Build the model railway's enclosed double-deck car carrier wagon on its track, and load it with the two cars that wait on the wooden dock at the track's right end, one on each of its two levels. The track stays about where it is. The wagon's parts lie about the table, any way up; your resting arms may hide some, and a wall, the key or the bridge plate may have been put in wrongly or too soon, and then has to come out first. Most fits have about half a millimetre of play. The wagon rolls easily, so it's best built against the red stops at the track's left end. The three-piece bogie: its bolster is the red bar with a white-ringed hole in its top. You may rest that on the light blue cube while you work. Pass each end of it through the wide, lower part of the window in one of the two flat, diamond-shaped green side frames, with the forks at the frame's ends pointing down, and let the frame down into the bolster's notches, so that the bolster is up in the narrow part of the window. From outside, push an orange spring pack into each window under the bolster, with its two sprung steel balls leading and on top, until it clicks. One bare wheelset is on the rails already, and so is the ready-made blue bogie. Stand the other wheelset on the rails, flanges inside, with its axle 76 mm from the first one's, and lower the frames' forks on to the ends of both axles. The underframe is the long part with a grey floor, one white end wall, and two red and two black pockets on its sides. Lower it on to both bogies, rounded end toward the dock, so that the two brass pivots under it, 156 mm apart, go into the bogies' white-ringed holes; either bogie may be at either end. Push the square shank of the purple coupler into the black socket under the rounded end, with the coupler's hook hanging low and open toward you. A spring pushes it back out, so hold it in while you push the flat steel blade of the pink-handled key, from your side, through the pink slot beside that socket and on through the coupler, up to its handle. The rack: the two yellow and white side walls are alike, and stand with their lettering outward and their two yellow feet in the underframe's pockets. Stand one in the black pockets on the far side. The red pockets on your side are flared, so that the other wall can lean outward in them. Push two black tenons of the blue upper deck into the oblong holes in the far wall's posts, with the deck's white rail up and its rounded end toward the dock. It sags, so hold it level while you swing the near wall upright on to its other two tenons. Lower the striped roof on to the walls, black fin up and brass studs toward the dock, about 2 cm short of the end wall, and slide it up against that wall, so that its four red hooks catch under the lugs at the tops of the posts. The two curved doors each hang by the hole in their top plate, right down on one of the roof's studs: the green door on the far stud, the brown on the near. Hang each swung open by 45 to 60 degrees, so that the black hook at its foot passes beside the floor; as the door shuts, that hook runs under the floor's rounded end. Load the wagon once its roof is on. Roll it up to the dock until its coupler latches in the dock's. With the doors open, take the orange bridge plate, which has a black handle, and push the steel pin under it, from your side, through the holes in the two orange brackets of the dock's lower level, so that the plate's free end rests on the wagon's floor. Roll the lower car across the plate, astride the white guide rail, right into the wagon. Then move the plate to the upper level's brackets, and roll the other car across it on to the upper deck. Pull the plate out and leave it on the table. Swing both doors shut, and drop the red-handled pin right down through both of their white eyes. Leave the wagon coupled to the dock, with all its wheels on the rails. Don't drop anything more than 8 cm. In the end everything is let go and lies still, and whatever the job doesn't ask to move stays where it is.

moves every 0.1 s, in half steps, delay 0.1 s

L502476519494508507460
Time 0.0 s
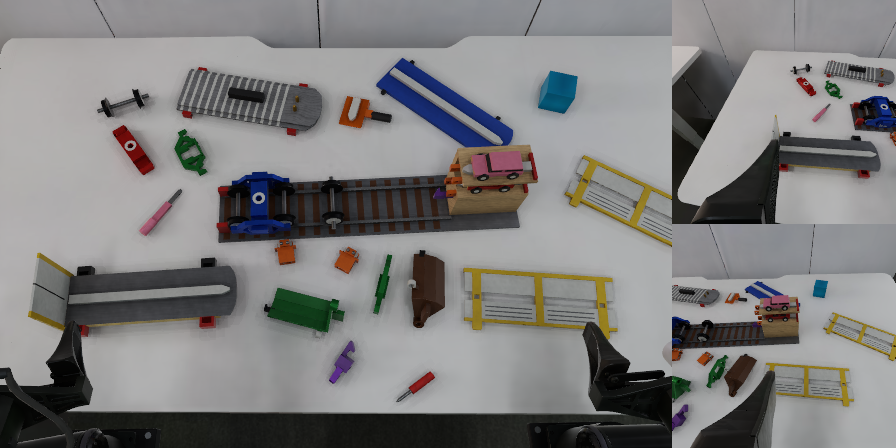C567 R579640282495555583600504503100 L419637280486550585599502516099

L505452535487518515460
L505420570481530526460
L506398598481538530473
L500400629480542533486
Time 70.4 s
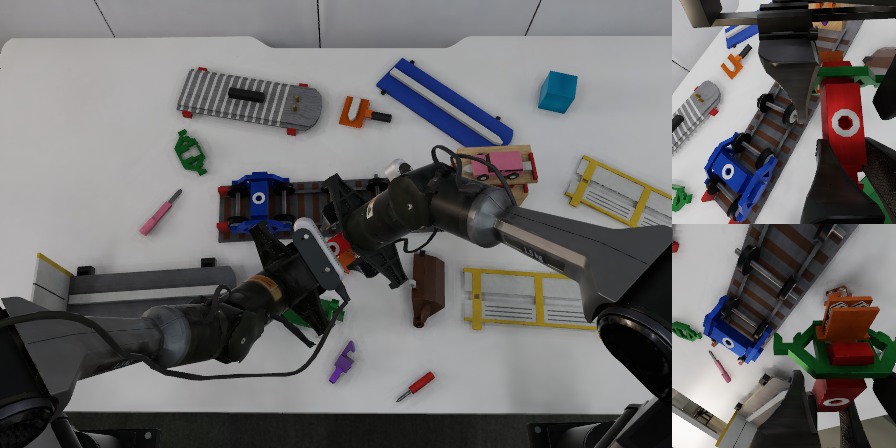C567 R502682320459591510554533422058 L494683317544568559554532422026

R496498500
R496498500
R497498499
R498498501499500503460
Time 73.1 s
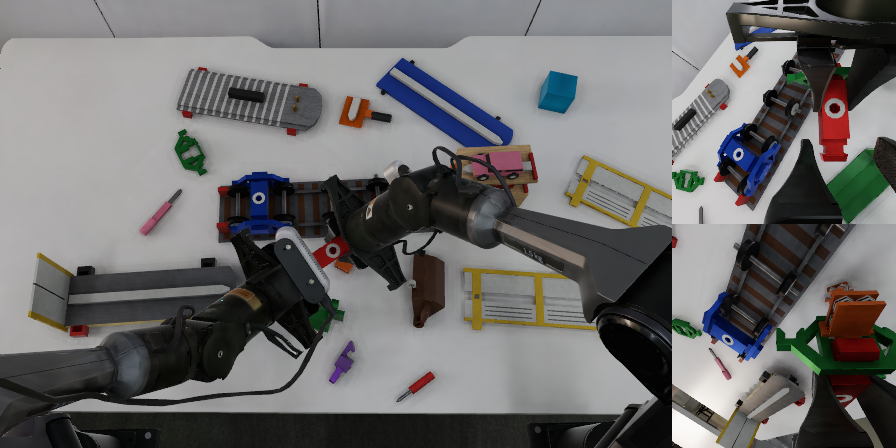C567 R501682319458590509553533422026 L490675312544567560556532423051

L497500493
L497500493
L498502495
L498502495
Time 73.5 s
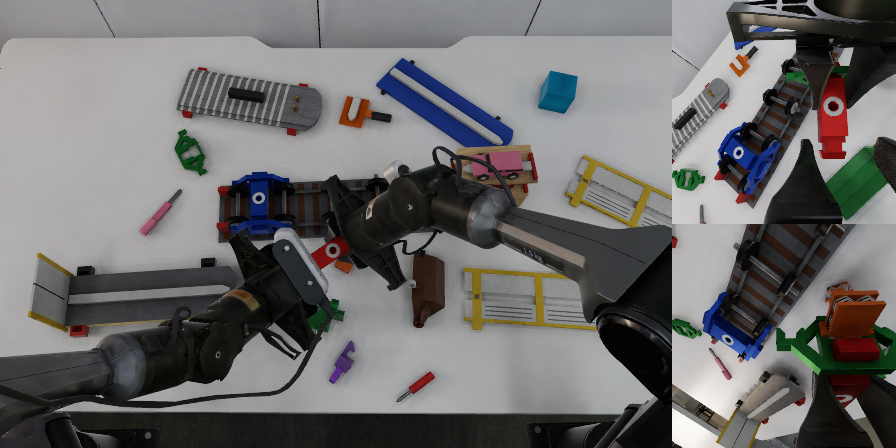C567 R501682319458590509553533422026 L490675311544567559555532423051

hold
hold
hold
hold
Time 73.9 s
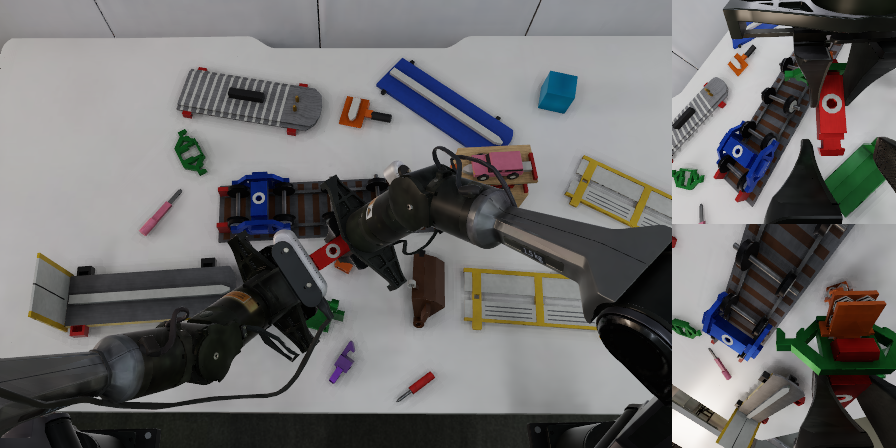C567 R501682319458590509553533422026 L489675310544568559555532423051

L493490510492496492515
L489480520487490486515
L480476533472478477507
L477474543464470472500
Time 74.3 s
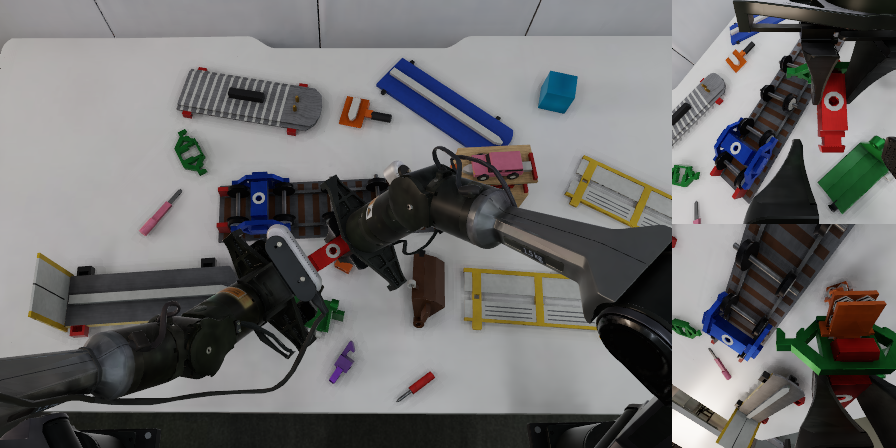C567 R501682319458590509553533422026 L488675311545569557556528422065

L471480548452462471500
L465490548445458474500
L456496550438452479500
L450502550436450484500
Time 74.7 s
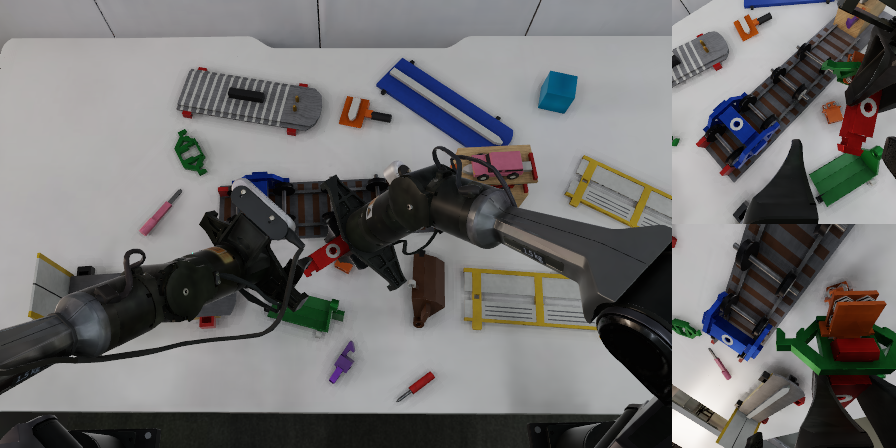C567 R501682319458590509553533422026 L482672318545577546575496434065

L436510552435446492500
L425512553437444495500
L416512557438440499500
L409512562440438503500
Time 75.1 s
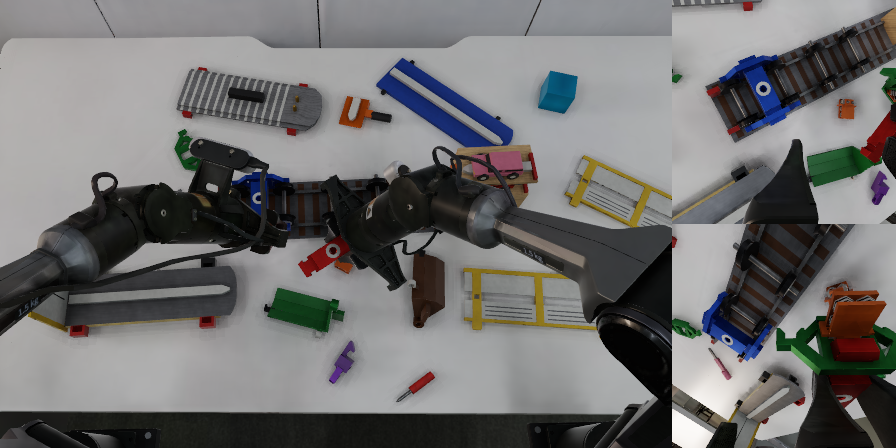C567 R501682319458590509553533422026 L472673326538588530590473465065

L400518570444436507500
L393522580448436510500
L388532593455438513500
L388542604461438515500
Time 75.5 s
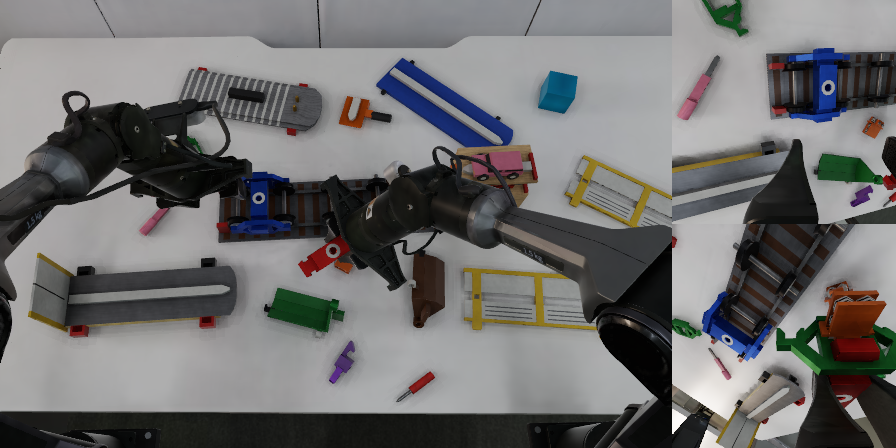C567 R501682319458590509553533422026 L456675338527596513596472508065

L398560615472446515500
L410574623480452515500
L431582616490466513500
L446584605498474510500
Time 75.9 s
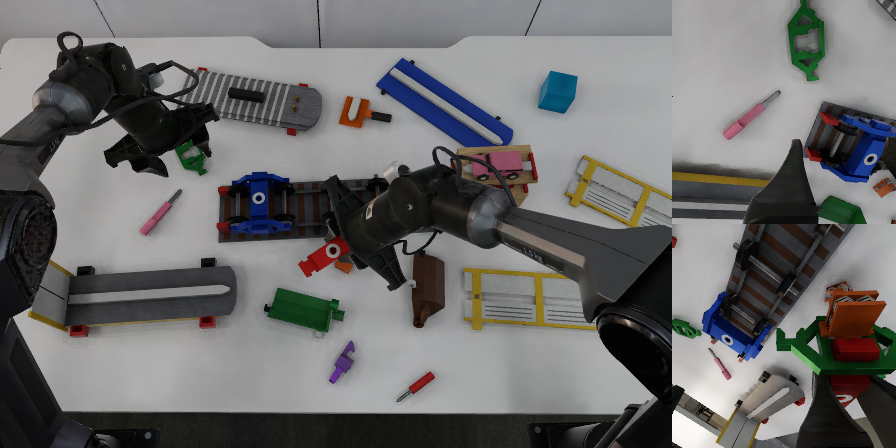C567 R501682319458590509553533422026 L441685358516599505591483538065

L465574579501484506500
L478562560502490505500
L488542536502494504500
L492526521
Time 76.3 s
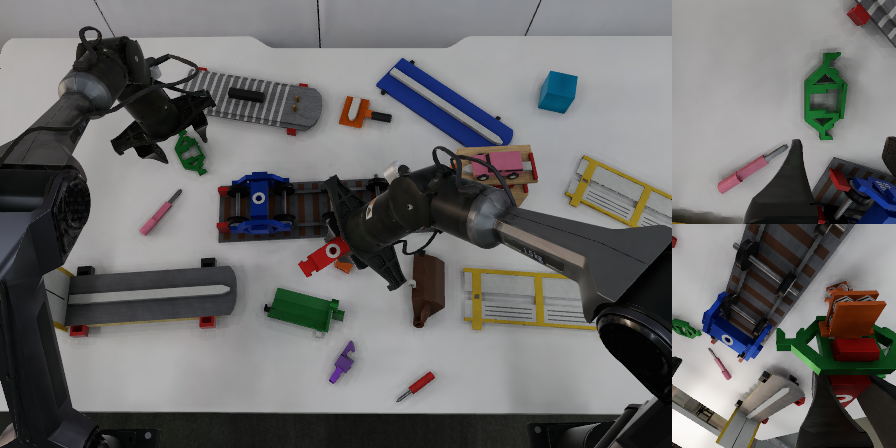C567 R501682319458590509553533422026 L436697369512599505588487546065

L492514512
L491508510
L491504510
L491504510
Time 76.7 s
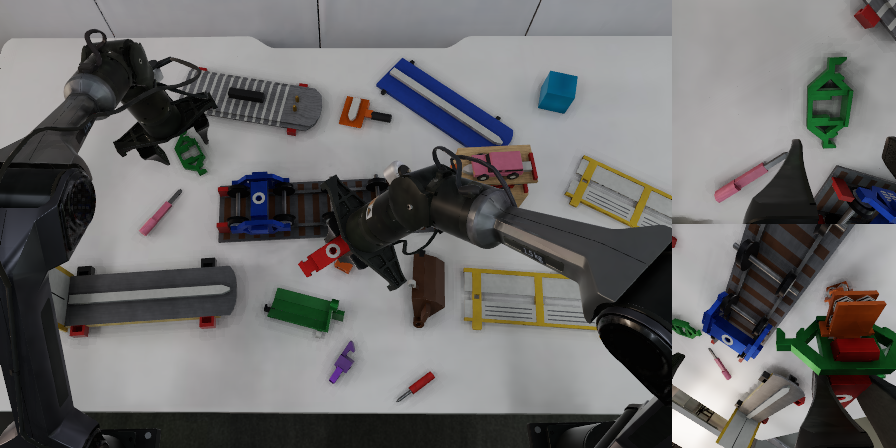C567 R501682319458590509553533422026 L436699370512599504588487546065

L492504512
L491504510
L493504510
L494502507
L495502504
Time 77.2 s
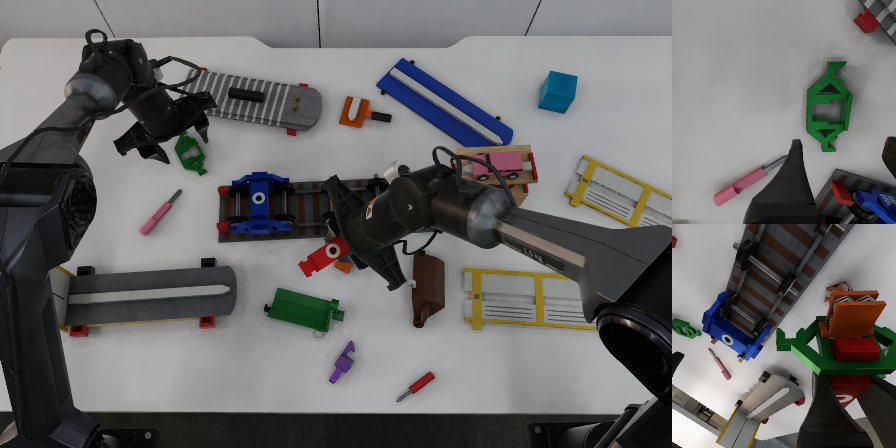C567 R501682319458590509553533422026 L436699371512599505588487547065

L497500503
hold
hold
hold
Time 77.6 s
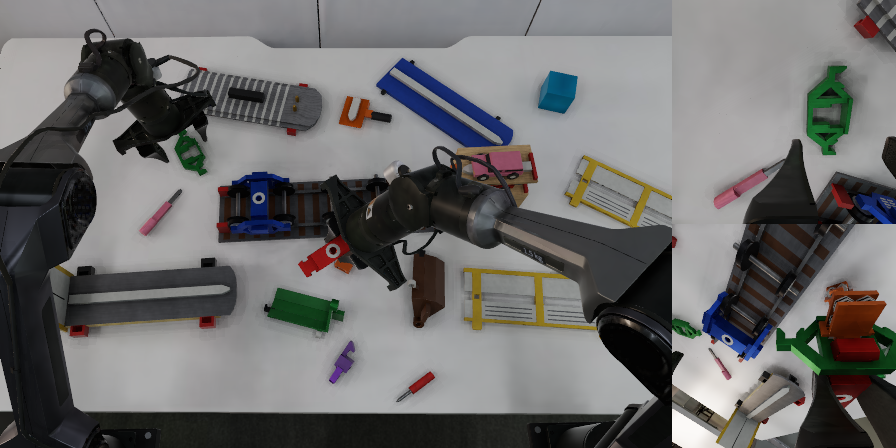C567 R501682319458590509553533422026 L435699371512599506587487547065

hold
L500510500
L500520500
L501530502
L503532501501498502500
L502526499
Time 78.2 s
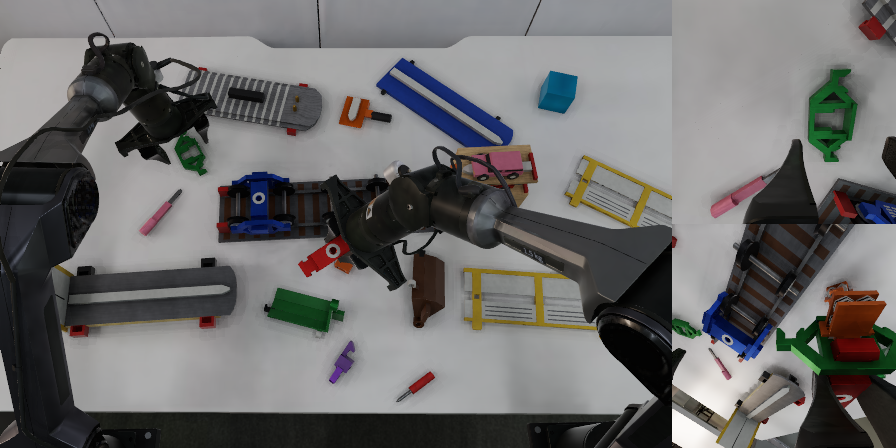C567 R501682319458590509553533422026 L435702372511599506587487547065

L503524497
L504524494
L505526491
L505524491
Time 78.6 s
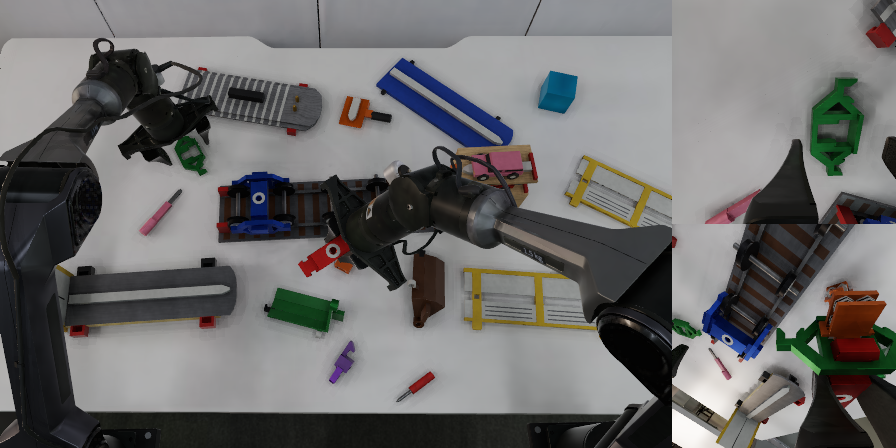C567 R501682319458590509553533422026 L435705373511599508587487548065

L505524491
L505524491
L505520491
L505516491
